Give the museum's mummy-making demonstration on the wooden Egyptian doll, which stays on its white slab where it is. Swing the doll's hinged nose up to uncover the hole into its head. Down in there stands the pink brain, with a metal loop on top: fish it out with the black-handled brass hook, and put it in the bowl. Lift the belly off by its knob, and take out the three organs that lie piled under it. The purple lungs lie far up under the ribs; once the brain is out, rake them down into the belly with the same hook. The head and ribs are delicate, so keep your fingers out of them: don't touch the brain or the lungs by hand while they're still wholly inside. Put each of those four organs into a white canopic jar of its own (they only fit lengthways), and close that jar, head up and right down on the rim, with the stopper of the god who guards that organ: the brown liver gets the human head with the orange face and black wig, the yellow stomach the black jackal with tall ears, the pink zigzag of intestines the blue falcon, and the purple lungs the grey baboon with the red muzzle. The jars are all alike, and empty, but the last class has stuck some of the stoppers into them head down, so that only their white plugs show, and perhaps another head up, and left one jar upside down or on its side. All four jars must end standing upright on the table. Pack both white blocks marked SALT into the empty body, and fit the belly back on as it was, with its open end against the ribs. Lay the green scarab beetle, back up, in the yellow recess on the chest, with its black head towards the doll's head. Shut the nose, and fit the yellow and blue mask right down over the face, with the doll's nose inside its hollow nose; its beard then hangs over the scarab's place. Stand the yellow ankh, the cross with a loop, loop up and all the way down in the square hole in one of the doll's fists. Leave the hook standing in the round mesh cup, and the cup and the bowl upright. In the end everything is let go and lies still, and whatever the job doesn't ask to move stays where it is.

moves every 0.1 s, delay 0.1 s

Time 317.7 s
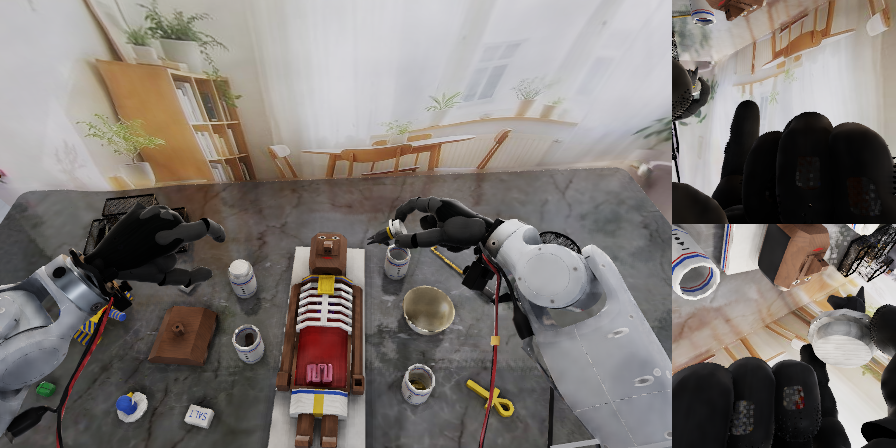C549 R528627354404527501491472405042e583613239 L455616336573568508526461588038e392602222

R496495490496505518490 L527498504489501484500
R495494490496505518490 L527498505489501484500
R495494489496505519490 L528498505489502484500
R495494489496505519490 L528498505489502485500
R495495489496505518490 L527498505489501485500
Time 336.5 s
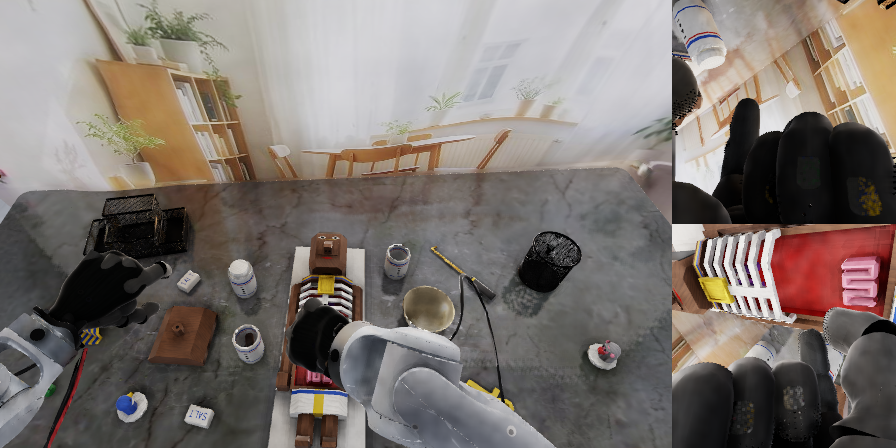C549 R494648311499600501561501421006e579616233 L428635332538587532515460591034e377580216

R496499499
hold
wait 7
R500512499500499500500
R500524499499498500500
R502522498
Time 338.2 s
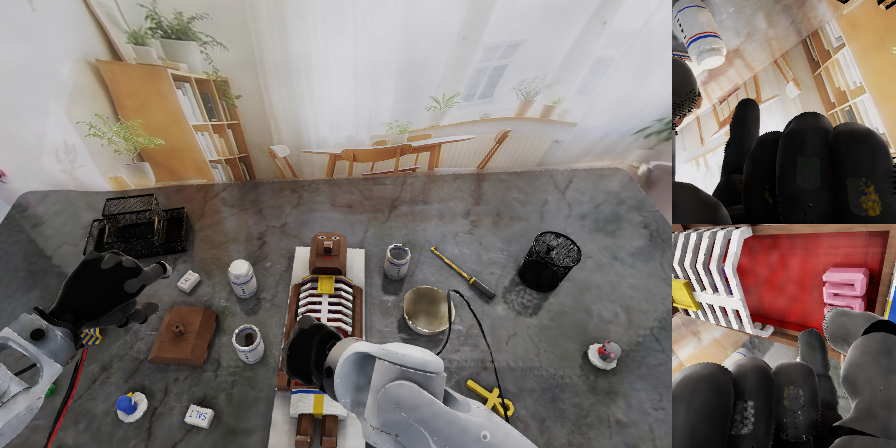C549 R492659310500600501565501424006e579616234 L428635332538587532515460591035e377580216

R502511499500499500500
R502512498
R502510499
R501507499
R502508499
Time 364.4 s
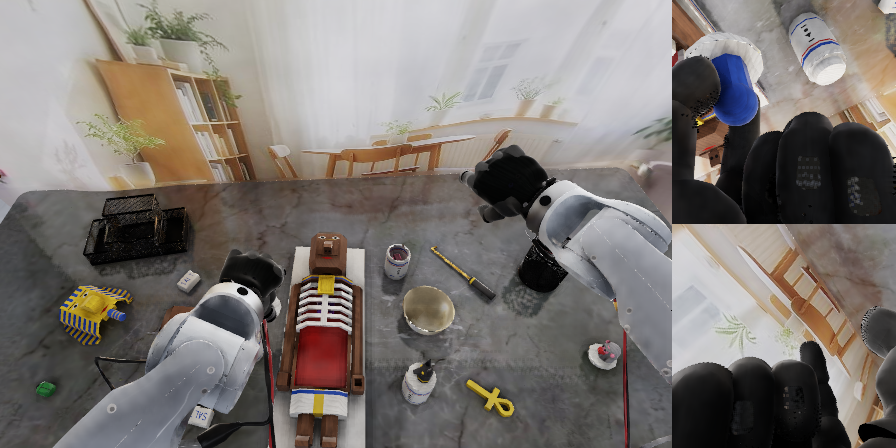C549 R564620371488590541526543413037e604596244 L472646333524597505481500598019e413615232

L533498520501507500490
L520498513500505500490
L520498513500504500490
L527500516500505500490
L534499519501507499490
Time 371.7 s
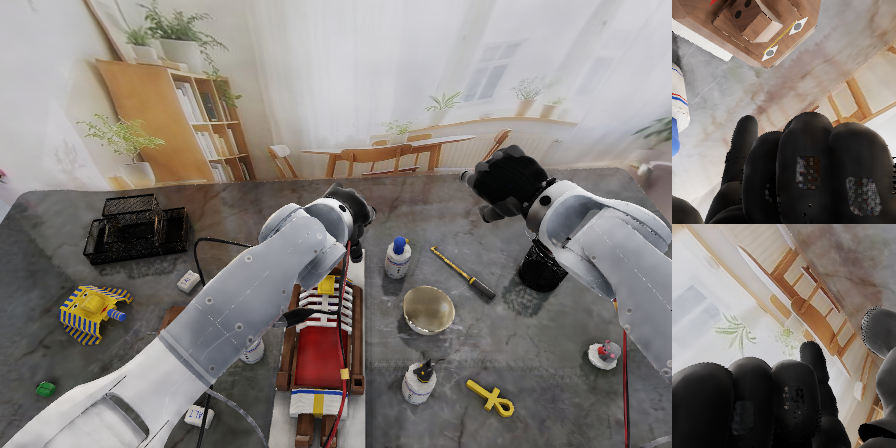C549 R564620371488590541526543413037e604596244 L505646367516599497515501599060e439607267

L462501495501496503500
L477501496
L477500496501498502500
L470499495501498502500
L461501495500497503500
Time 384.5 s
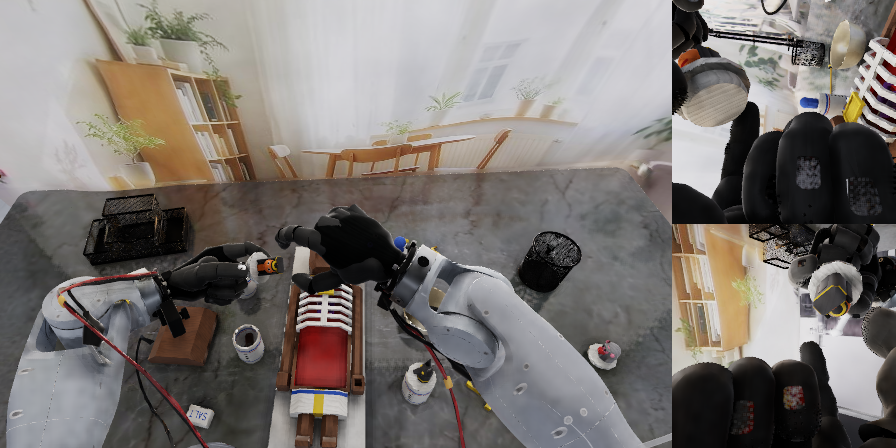C549 R486613330416554492536546419038e583613239 L469624333585451480550559563040e430620237

L505500494493498489490
L504501494494498490490
L504500493494498490490
L505499493493498489490
L503500496496499493490
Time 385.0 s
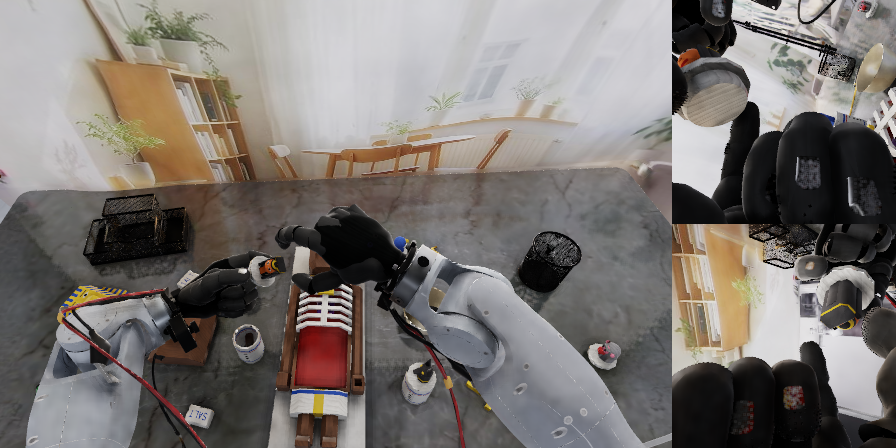C549 R486613330416554492536546419038e583613239 L472623330572431490560555558040e436621233

L501502498
L500502500
hold
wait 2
R494503499497504500500
R489506499495507499500
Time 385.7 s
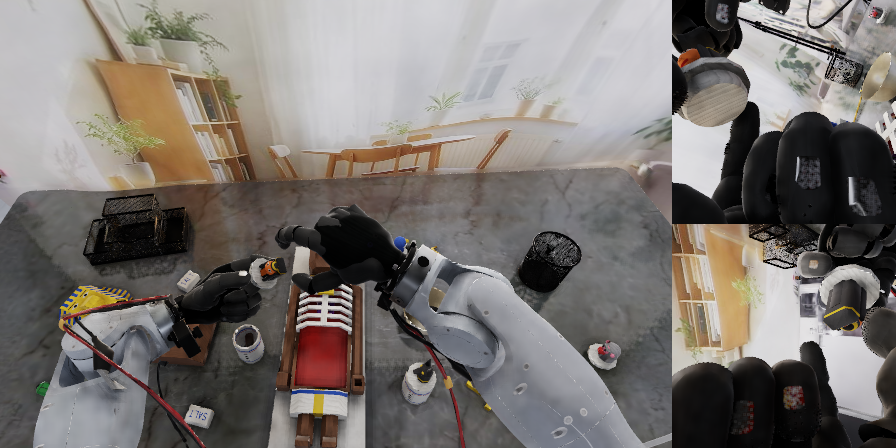C549 R486613331416554493535545418038e583614239 L472623330569428492562554558040e438622231

R489504496496505500500
R491503496498503500492
R492504498499502500492
R492504498
R494503499
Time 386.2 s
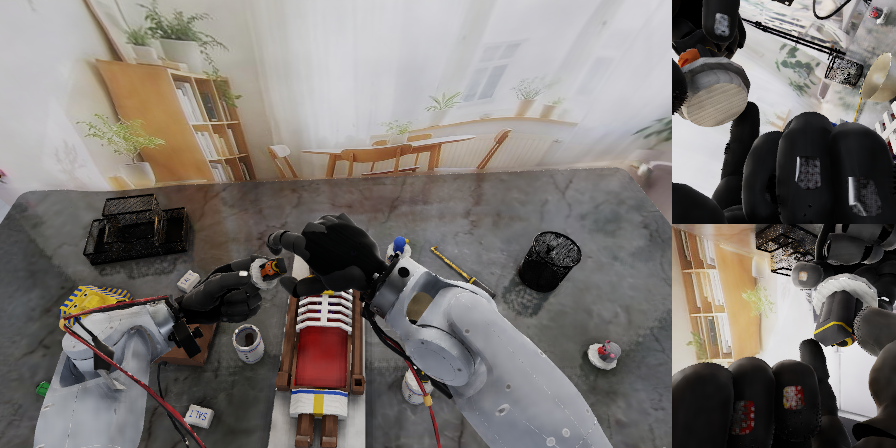C549 R482615330416554497529541414032e579616237 L472623330569428492562554558040e438622231

R494504499
R494503499
R494503499
R497501500
hold
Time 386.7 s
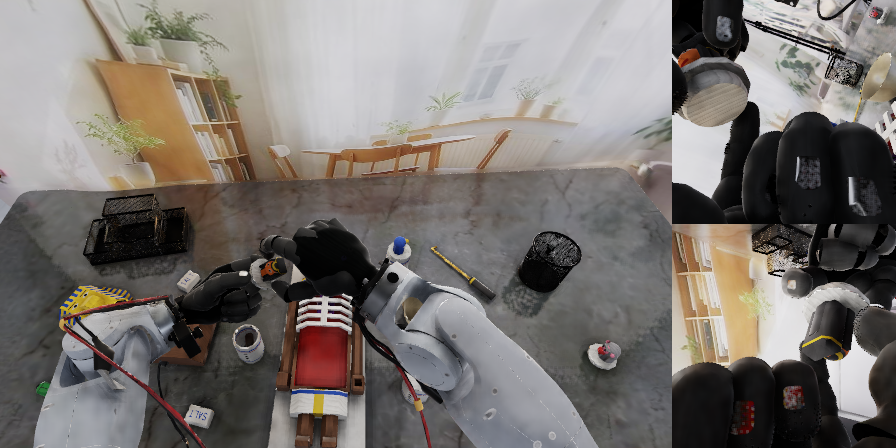C549 R479617329416554497529541413032e577616237 L472623330569428492562553558040e438622231

hold
hold
R500499501500501500469
R500500500500501500469
R500501500499500500481
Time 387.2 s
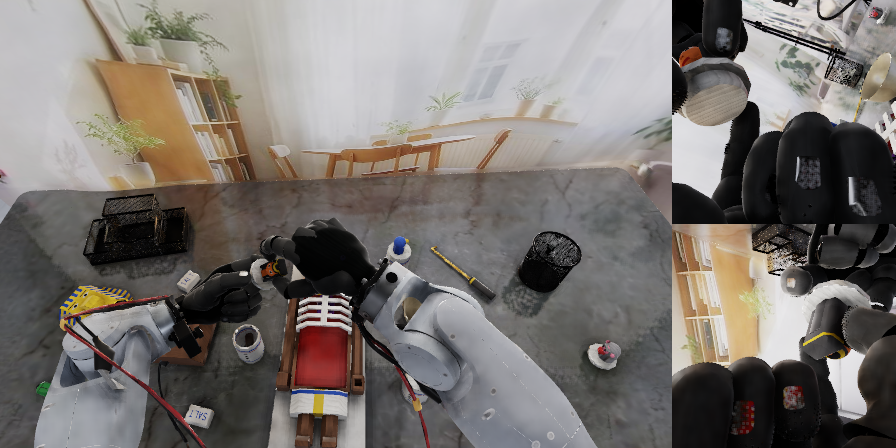C549 R478617330416554497529541413023e577616237 L472623330569428492562554557039e438622231

R500500500499500500481
R501500500500500500481
hold
hold
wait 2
L500500499500500500525
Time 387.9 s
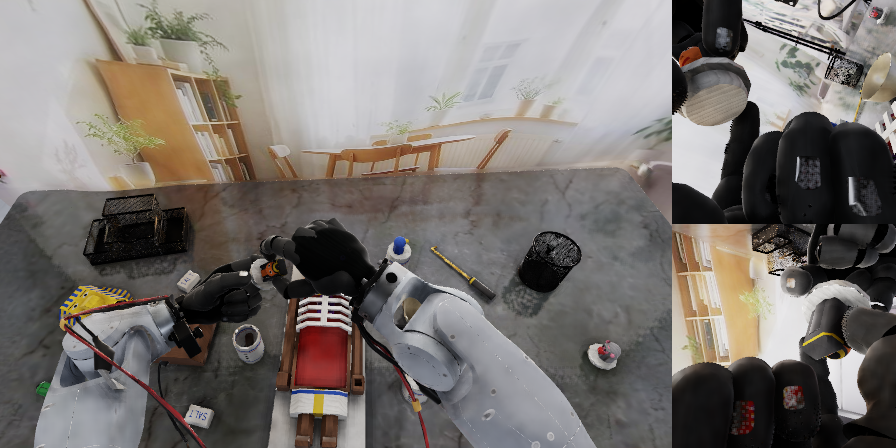C549 R478617329416554497528541413023e577616237 L472623330569428492562553557039e438622231

L500500500500500500525
L500500500500500500516
hold
hold
hold
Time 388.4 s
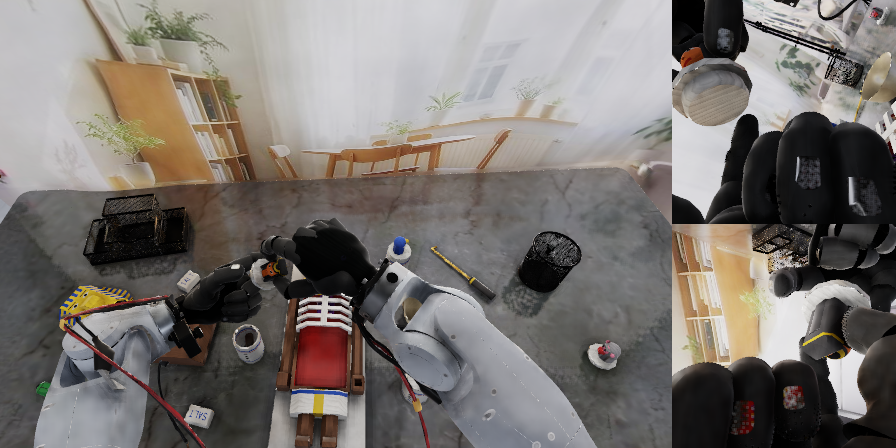C549 R479617330416554497528541413023e577616237 L472623330569428492562553557058e438622232

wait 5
R502498500 L493507501
R504496499 L485515502
R504496499 L479518503500499502500
R503497499499500499490 L477517503500498504500
R498504498499499494490 L474511503501497509500
R494510498499499490490 L471508502502495513500
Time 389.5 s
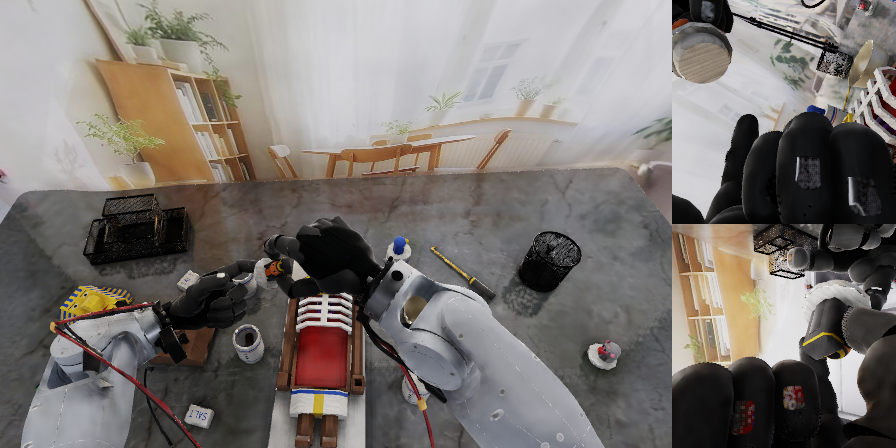C549 R480616329416554497529540413023e578616236 L466629330571430492560554558058e434621233

R487516496498498486490 L469504502503494515500
R483520496498497483490 L469504501502494516500
R480519495498497483490 L469503501502494517500
R480520496498497482490 L468503501503494517500
R479521495497497482490 L468503501503494517500
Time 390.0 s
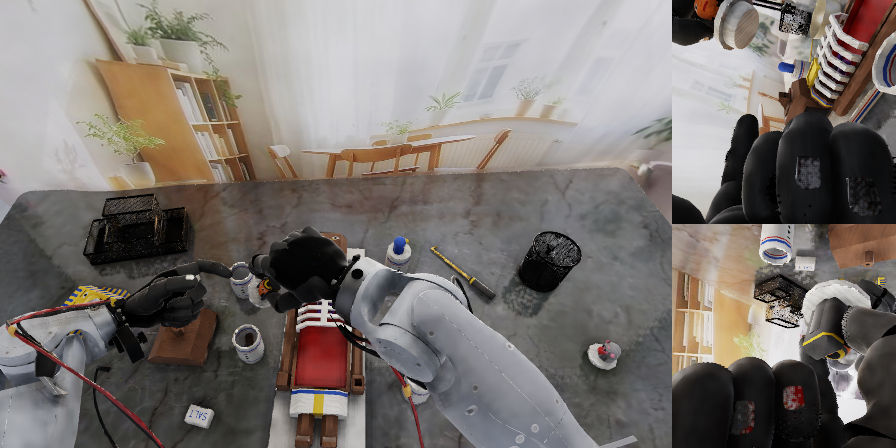C549 R474627327436577492542526413023e575615244 L449633331589454498536566566058e425620229

R479521496497497483490 L468503501503494517500
R479521496498497483490 L469503501502494517500
R480521496498497482490 L470503501502494517500
R486511497499498490490 L482501500502496510500
R487509498499499492490 L484501500502497508500
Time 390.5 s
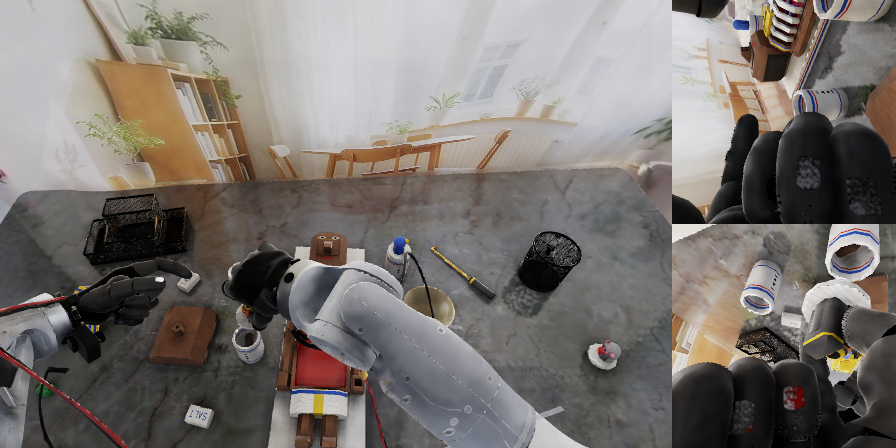C549 R466638325463592486550507414023e566614253 L435634332598480506510570571058e418618225

R490514499499499491490 L482503500501497510500
R487513497498498491490 L481501500501496510500
R492509498499499494490 L488500500501498506500
R494507499500499497490 L495500500
R497508499 L498500500
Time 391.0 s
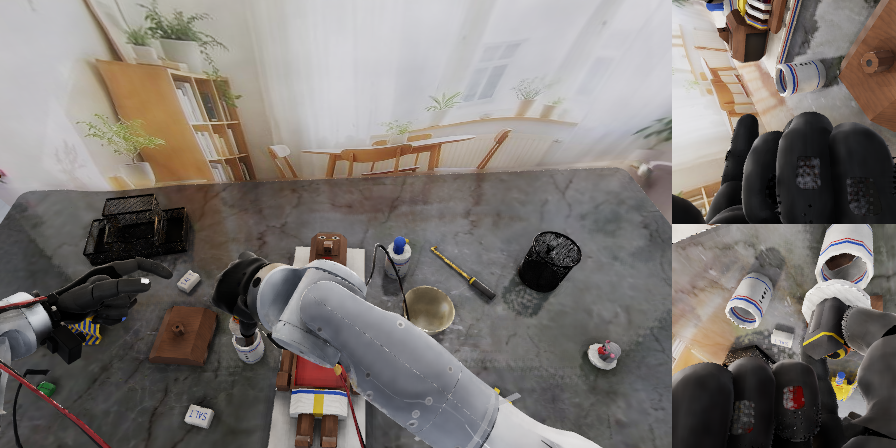C549 R463644325475596484552499415023e560613258 L428635332599492510498569572058e415617222

R497508499500500499490
R497507499500500499490
R496508498499499499490
R496508499499499498490
R496506499
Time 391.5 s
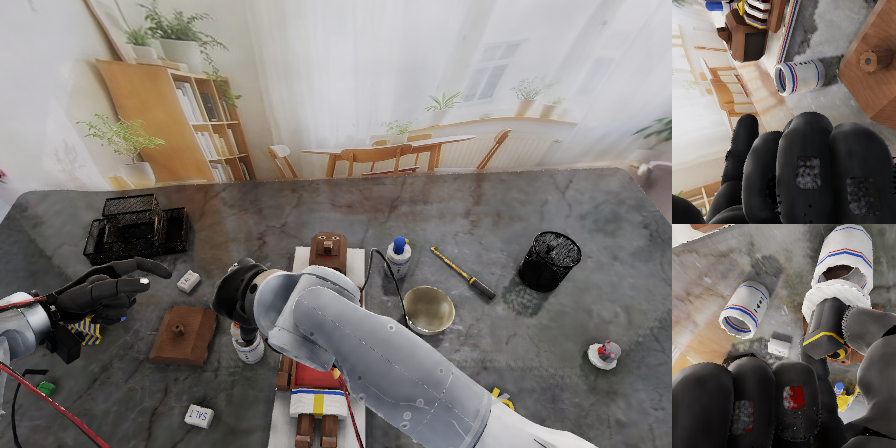C549 R462648325478596484552497415023e559613258 L428635332599493510498569572058e415617222

R497502499
R498501499
hold
hold
hold
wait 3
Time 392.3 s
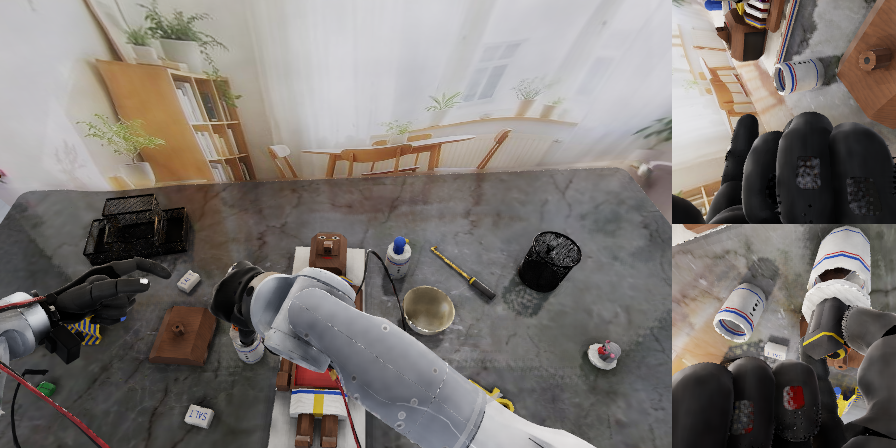C549 R461649324479596483553497415023e558613258 L428635332599493510497569572058e415617222

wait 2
R500503501
R500506501
R501505501
R501505500
R500507500
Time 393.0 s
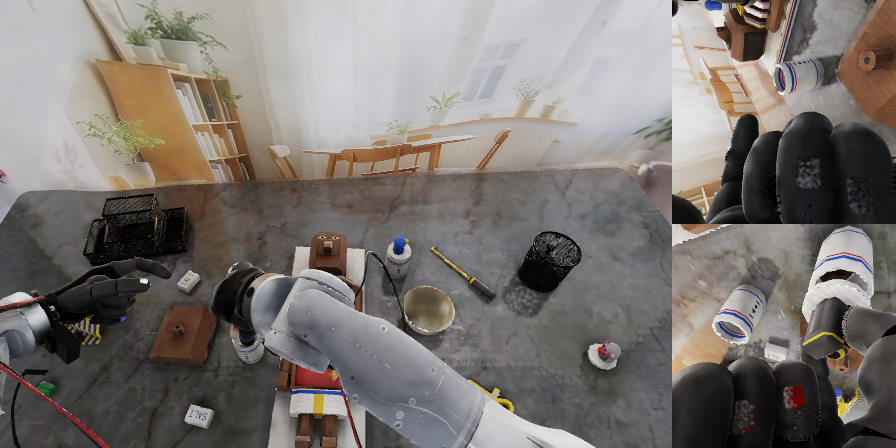C549 R461651325479596484553497415023e558613258 L428635332599493510497569572058e415617222

R500506499
R501507499
R500507499
R501506499
R501503499
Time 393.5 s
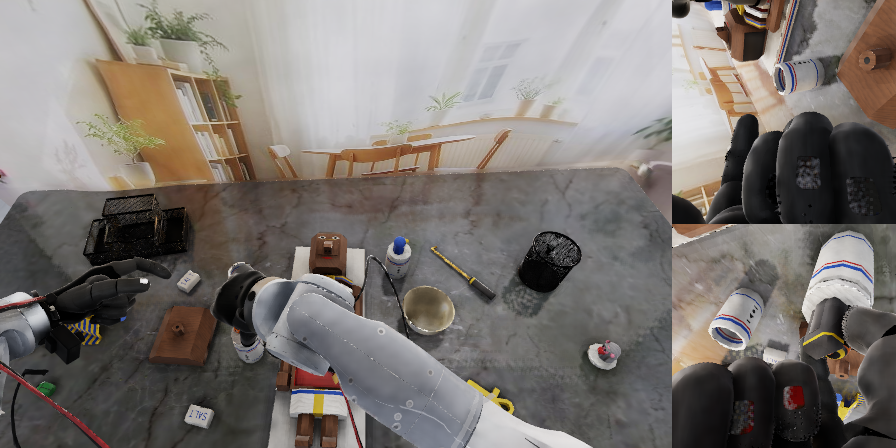C549 R461653325479596484553497415023e558614258 L428635332599493510497569572058e415617222

R500501499
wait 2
R500501499500500500521
R500501499500500500521
R500501500500500500516
hold
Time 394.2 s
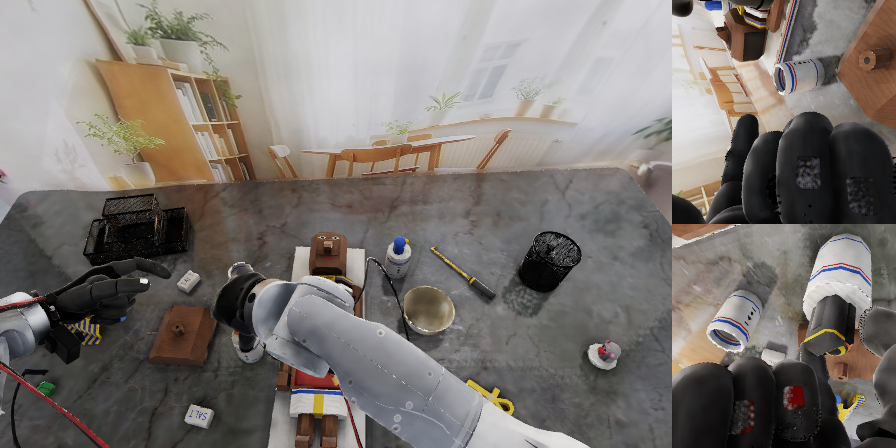C549 R461654325479596484553497415035e558614257 L428635332599493510497569572058e415617222

hold
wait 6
R501490501
R502480501
R505476506502498499494
R509479510505497498494
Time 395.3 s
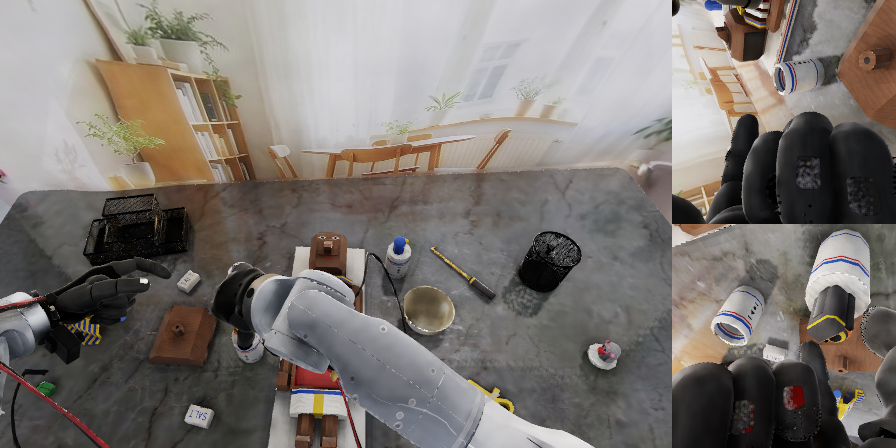C549 R461650325480597484553497415037e558613258 L428635332599493510497569572058e415617222

R516487517509495495500
R520493520513492493500
R522496522514491492500
R522497522514490491500
R522497523515490491500
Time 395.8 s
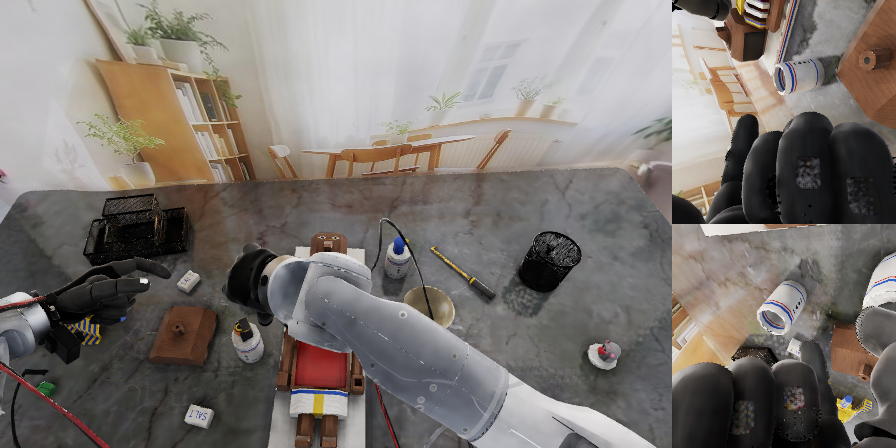C549 R469645333490600500564507423034e565609263 L428635332599493510497569572058e415617222

R522498523515491491500
R523499522514491491500
R523499522514490491500
R524499522514490491500
R524499522514491491500
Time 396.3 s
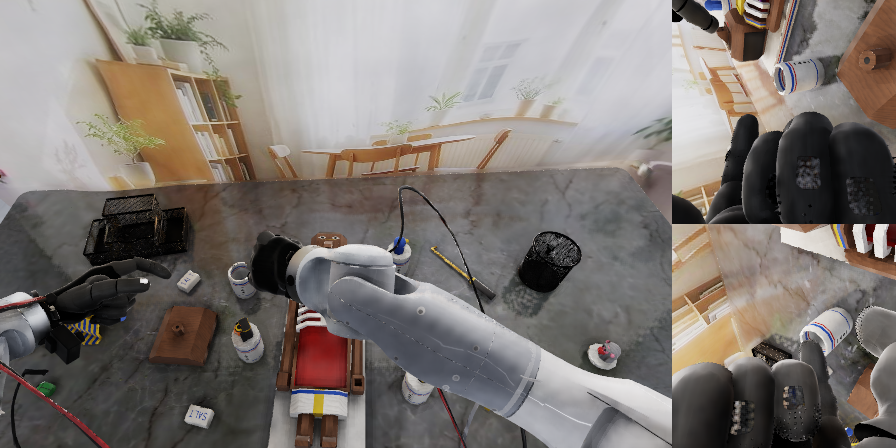C549 R479643344502596527578515439034e574604268 L428635332599493510497569572058e415617222

R524499522514491491500
R523499522514491491500
R522499521513492492500
R519499518511493493500
R516499515508495495500
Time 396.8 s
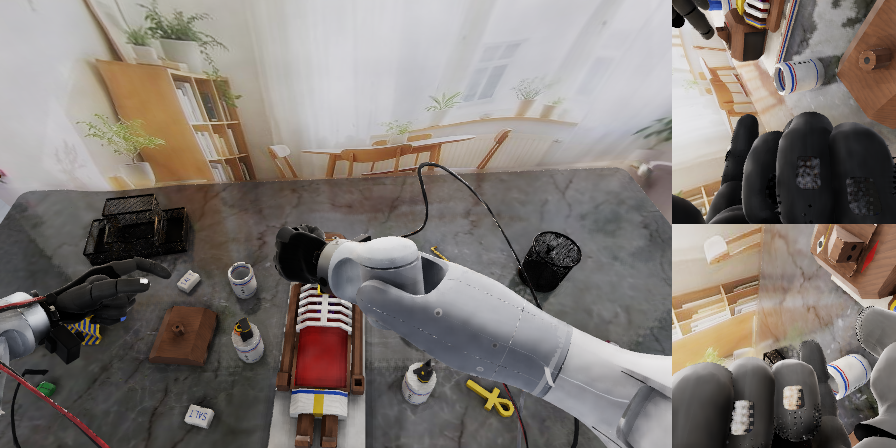C549 R489642355509586550589516457034e582597270 L428635332599493510497569572058e415617222

R510499508504497497500
R508500507504498497500
R508500507505497497500
R509500507504498497500
R509500507504498497500
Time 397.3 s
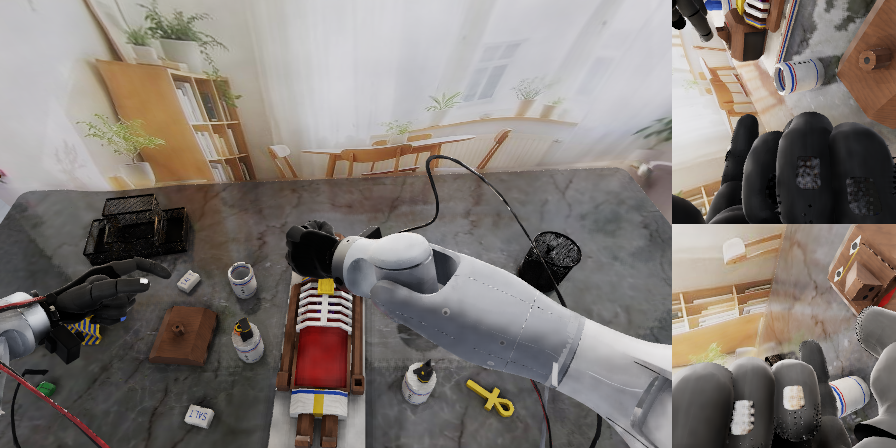C549 R493642359510580559592515464034e584594272 L428635332599493510497569572058e415617222

R507499507504498498500
R508500507503498498500
R507499506503498498500
R506499505503499498500
R504500502
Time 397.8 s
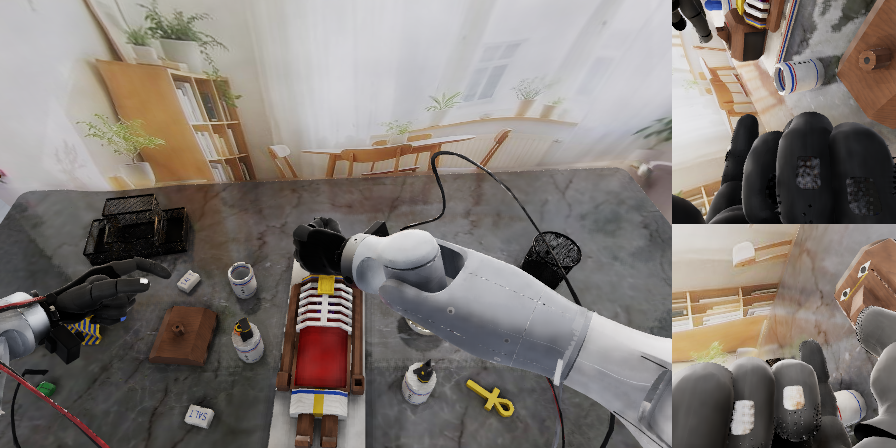C549 R495642361510576564594514469034e586593272 L428635332599493510497569572058e415617222

R502501501
hold
hold
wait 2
R502507503
R503513506
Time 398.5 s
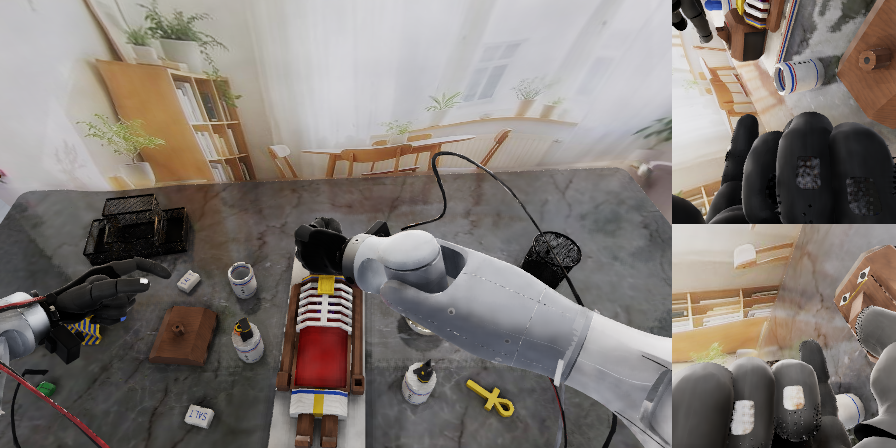C549 R496642362511575565594513469033e586593272 L428635332599493510497569572058e415617222

R502515505500500501500
R501513504500500501490
R501512503499500501490
R500509502
R500508502
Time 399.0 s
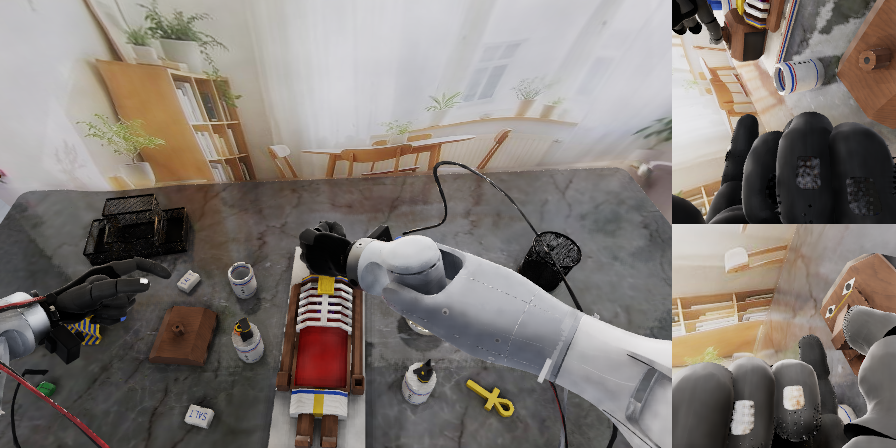C549 R497648365510575565594515469023e584594272 L428635332599493510497569572058e415617222

R500508502
R500508502
R500508501
R499505500
R499503499
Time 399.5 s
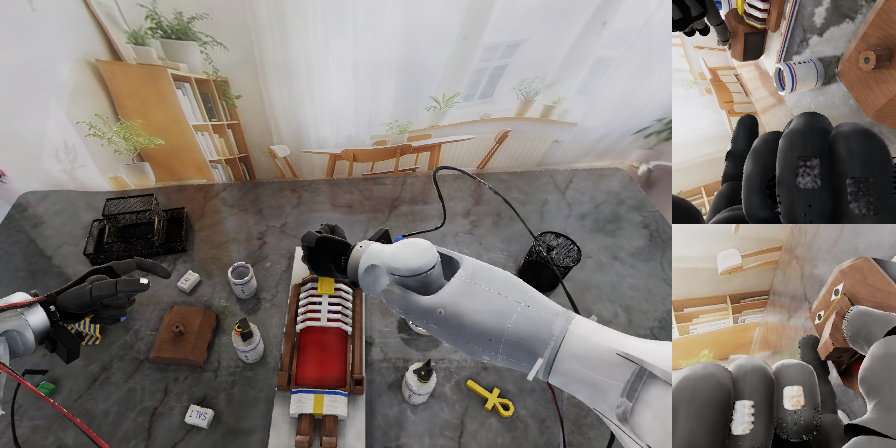C549 R497651366509575565594515469023e582595273 L428635332599493510497569572058e415617222

R499502499
R499502499
R499502499
R499502499
R499502499
R499502499
R499502499500500500487
R499502499500500500487
R500502499
R501502499
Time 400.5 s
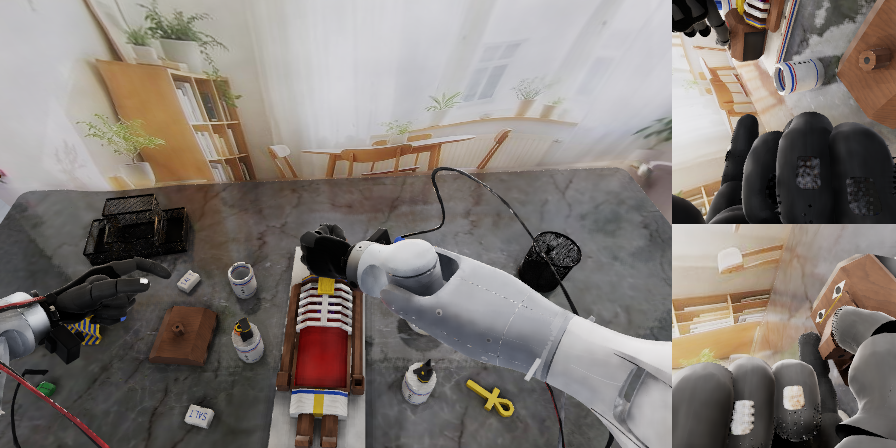C549 R497651366509575565594515469015e582595273 L428635332599493510497569572058e415617222

R501502499
R501502499
R501502499
R501502499
R501502499
R501502499
R501502499
R501502499
R501502499
R501502499
R501502499
R501502499
hold
R500499501492500500500
R500496502484500501500
R501496502489500500500
R501496503489500500500
R500496504484500501500
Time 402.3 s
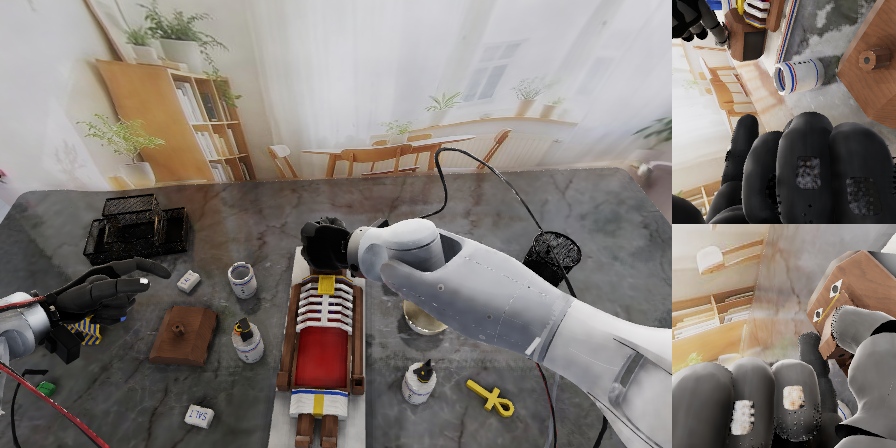C549 R497650367509583555594512467014e581593275 L428635332599493510497569572058e415617222

R500495505481499501500
R500495506481499501500
R500495507481500501500
R501495507481500500500
R501495508482500500500
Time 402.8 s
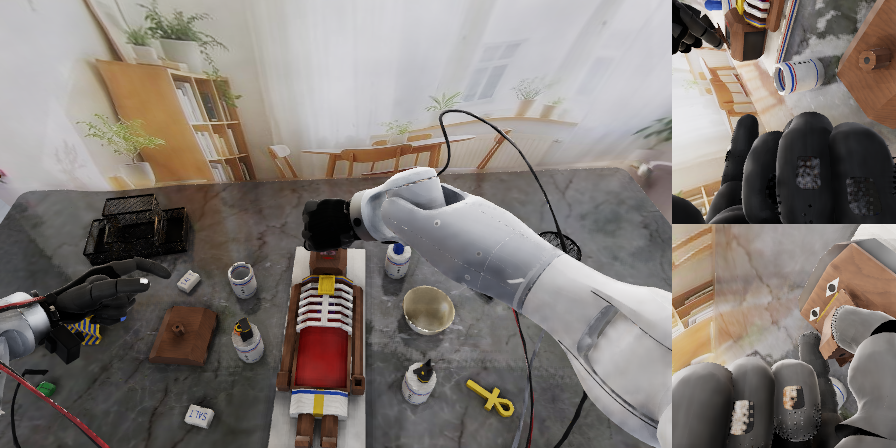C549 R497649368506597521594501466014e572586283 L428635332599493510497569572058e415617222

R501495508482501500500
R501496507489501500500
R500498505
R500498504
R500500500500500500500
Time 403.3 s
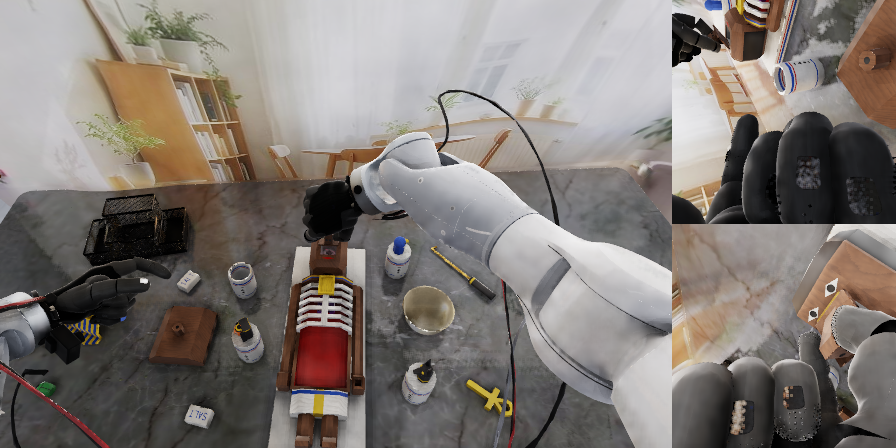C549 R497648369506600501594495467014e560579290 L428635332599493510497569572058e415617222

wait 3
R500499502493500500500
R500498504486500501500
R500498504490500499500
R501498503496501498500e470489502
R501499502e495497500
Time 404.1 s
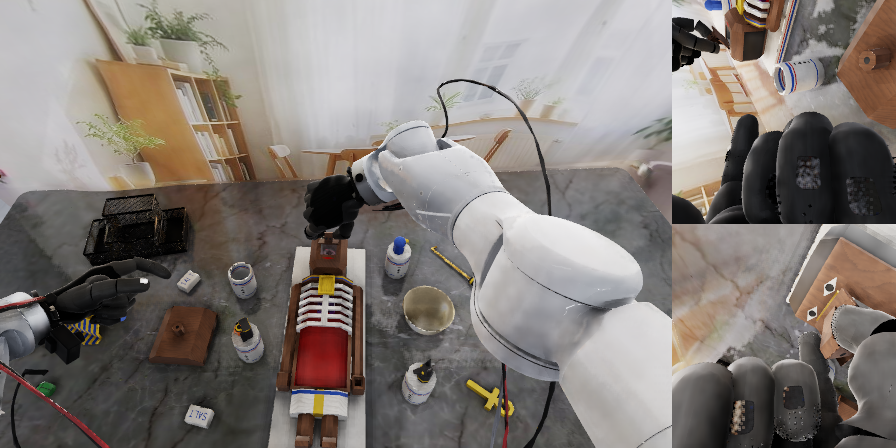C549 R497648370504599489594493468014e546573292 L428635332599493510497569572059e415617222

Re504500500
Re505500500
Re505500500
R501499501500500500514
R501499501500500500514
R500499501500500500507
R498498501
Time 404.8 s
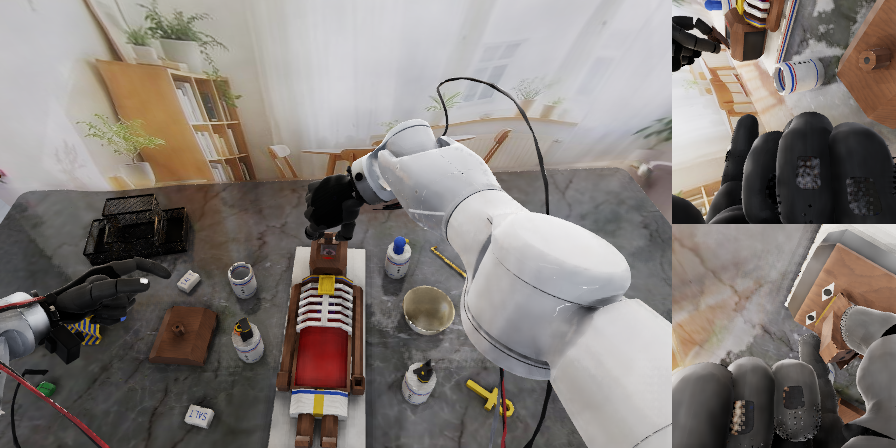C549 R498648370505599489594491467021e543572292 L428635332599493510497569572059e415617222

R498498500
R498498500
R497498500
R497499500
R497499500
R497498500
R498498500
R497499500
R497499500
R497498500
R497498500
R498498500
R497499500
R497499500
R497498500
R497498500
R497499500
R497499500
R497498500
R497498500
R498499500
R497499500
R497498500
R497498500
R497499500
R498499500
R498498500
R496492494
R495487487
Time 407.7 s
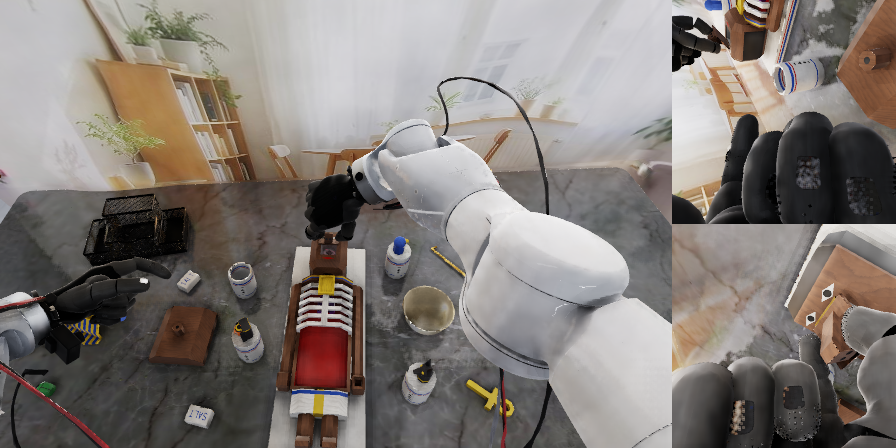C549 R498648370506599488594491467022e542572292 L428635332599493510497569572059e415617222

R497487483504500500485e573523490
R499487478505499501485e563522486
R505494476507498499494e551518483
R507501481508498498500
R502504485505498500500
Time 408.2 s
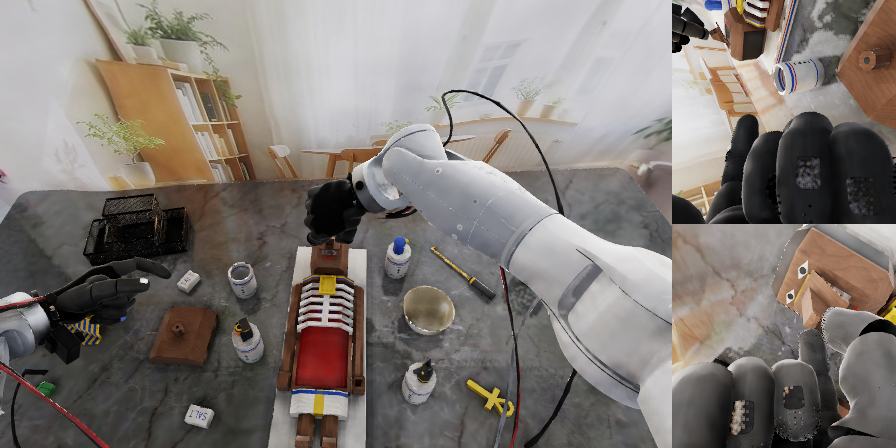C549 R499644362509599495593490466006e569580288 L428635332599493510497569572059e415617222

R500504490504499500500
R500506493505500499500e514498496
R500507493505499500500e513496497
R501507496504498499500
R500506498503499499500
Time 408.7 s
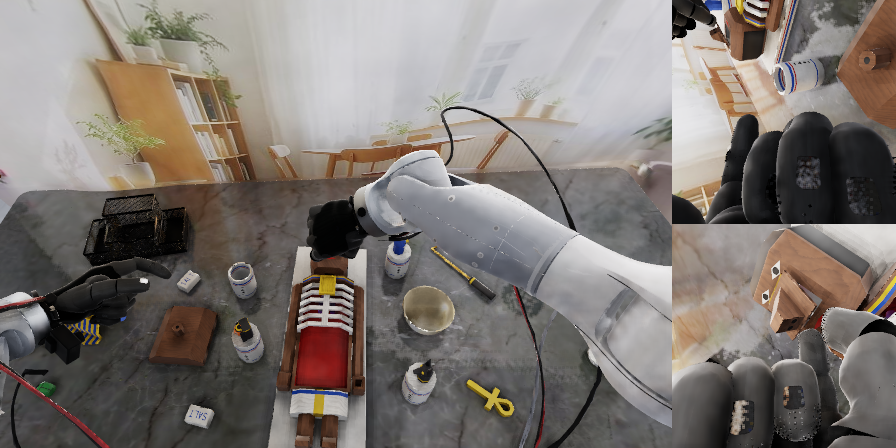C549 R501648358511599503594491466006e576582285 L428635332599493510497569572059e415617222

R497506498503499499500
R498507498503500499500
R498506498503500500500
R498503498e503496501
R498500498e502494502
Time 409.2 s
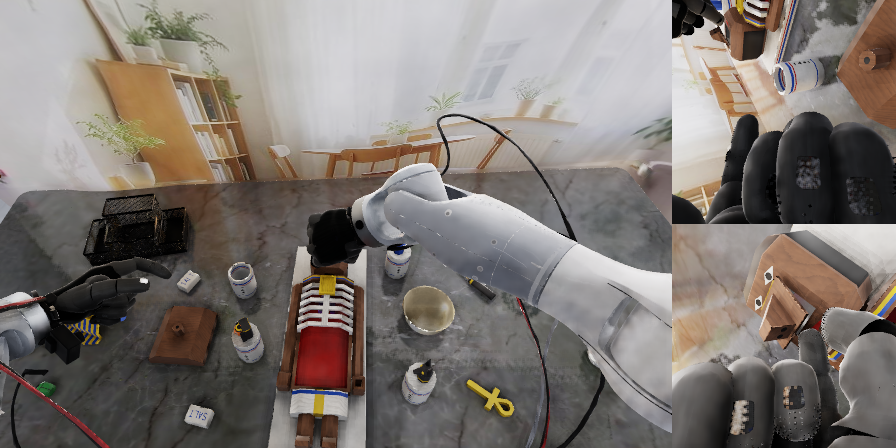C549 R501651358513599508594490466006e577583284 L428635332599493510497569572059e415617222

R499498500
R499497500
R498498500
R498498500
R498498500
R498498500
R498498500
R498498500
R498498500
R499499500
R499499500
hold
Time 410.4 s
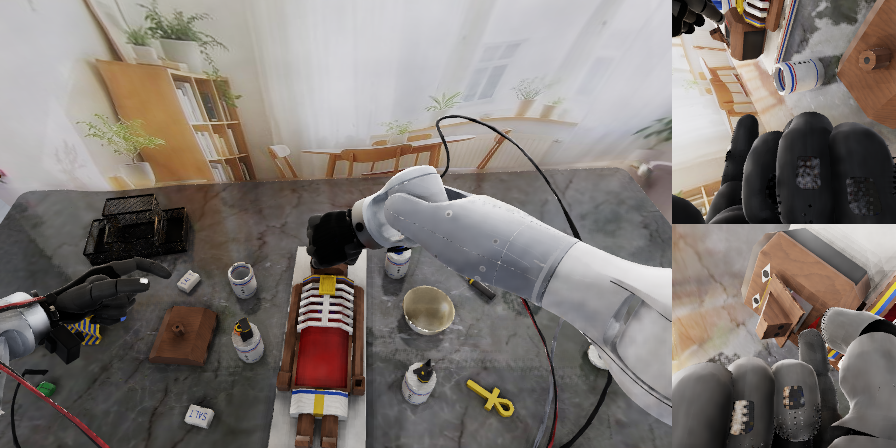C549 R500651357513599509594491466006e578582284 L428635332599493510497569572059e415617222

hold
R500500503
R500500506
R500501507
R500501507499500499500
R501501508
R500500500500500500500
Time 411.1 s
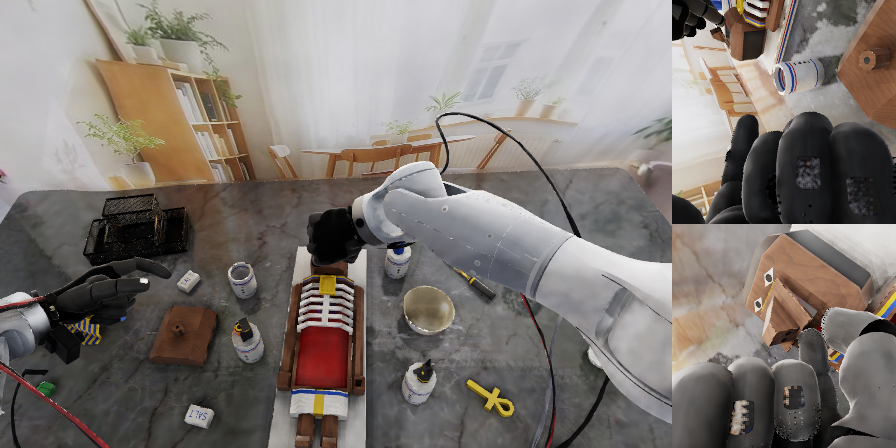C549 R500652359513599507594490467005e576581285 L428635332599493510497569572059e415617222

R500500500500500500500
hold
hold
hold
hold
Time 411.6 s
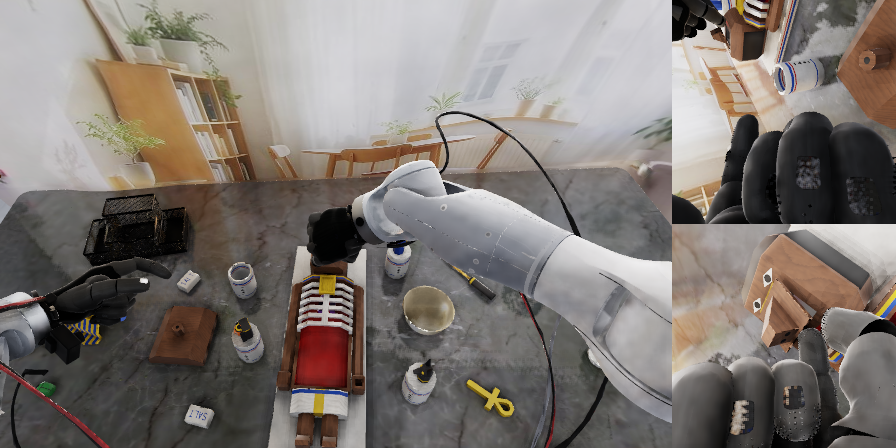C549 R500652359512599506594490467005e576581285 L428635332599493510497569572059e415617222

R500502500
R501503499501501499500
R501504499
R501503500
R501500502
R501498503
R502496504
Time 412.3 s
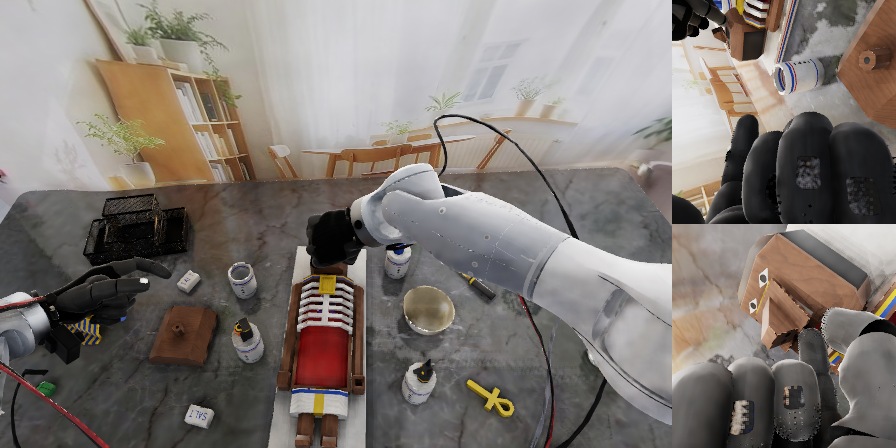C549 R500653358513599507594490467005e576581285 L428635332599493510497569572059e415617222

R502493505e501491504
R502494505e501490504
R503495506
R503496504
R502496504
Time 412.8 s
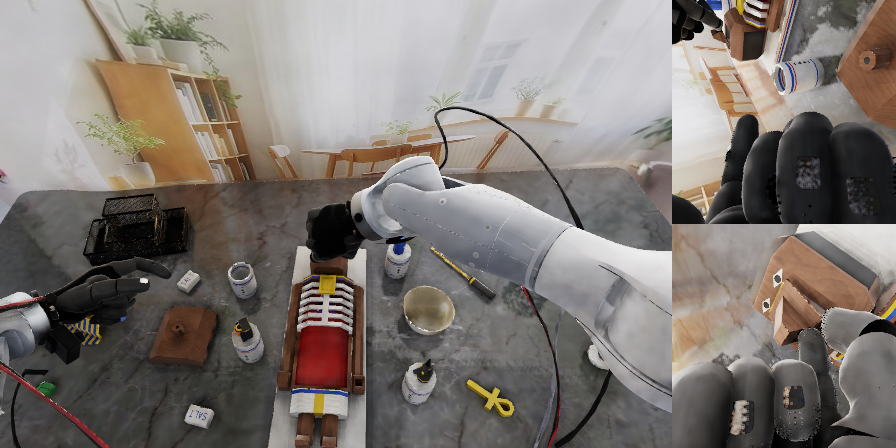C549 R500650360513599507594490467005e575578287 L428635332599493510497569572059e415617222

R502496506
R502497507
R502497507
R500500500500500500500
R500500500
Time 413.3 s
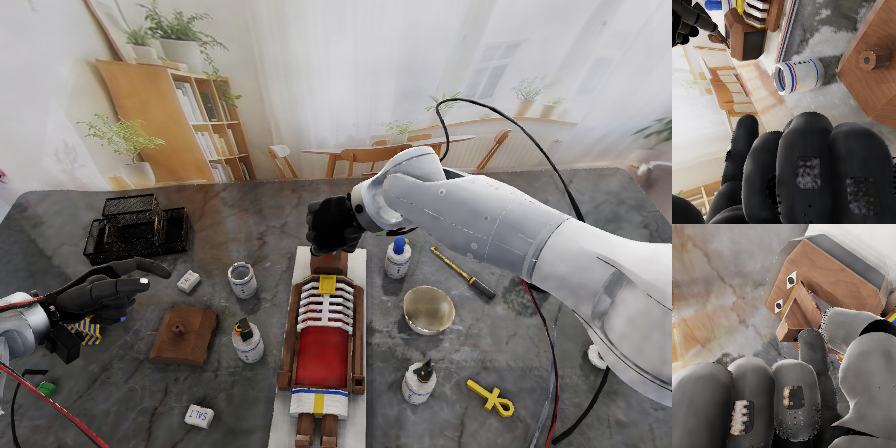C549 R500648362513599506594490467005e574577288 L428635332599493510497569572059e415617222

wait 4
R502500495
R503500490501501499500
R502500491
R500503493
R500505495
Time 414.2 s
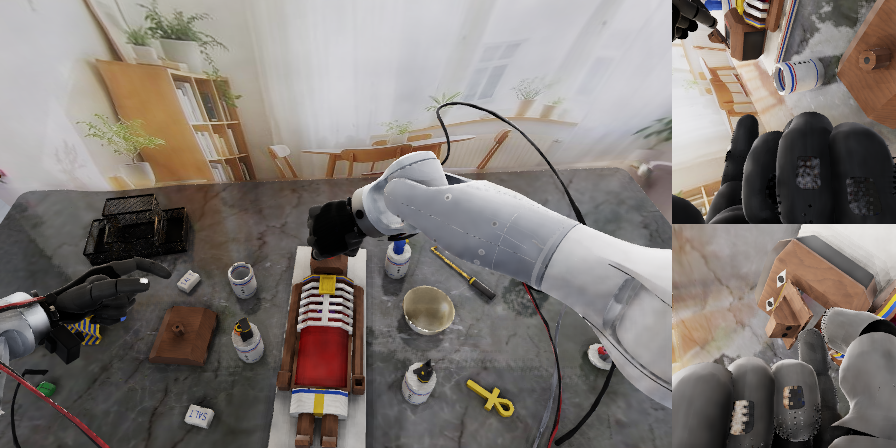C549 R501648360514599507593489466005e577578286 L428635332599493510497569572059e415617222

R501507495
R501508496
R501509498e500497501
R501509498e499497502
R501505499
